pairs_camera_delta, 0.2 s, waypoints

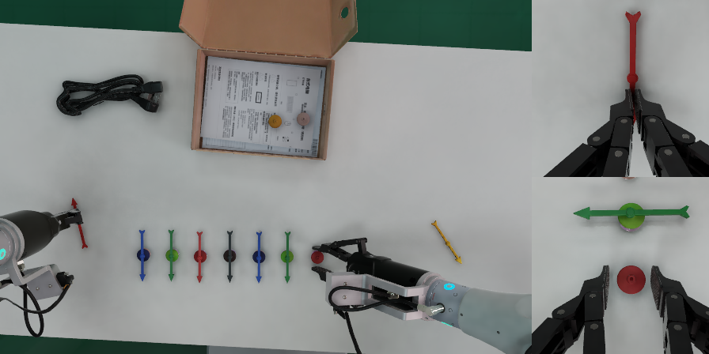R 99 155 832, -58 -8 81, 3 -100 -7, 36. L -363 71 832, 0 -8 100, -98 21 2, 3. Camera 835, 0 7 -100

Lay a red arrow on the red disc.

R: position x=-1 y=+0 z=-2 rotation rx=+0.1 ry=-0.2 rz=+0.0 grip=-1 | L: grip=-3
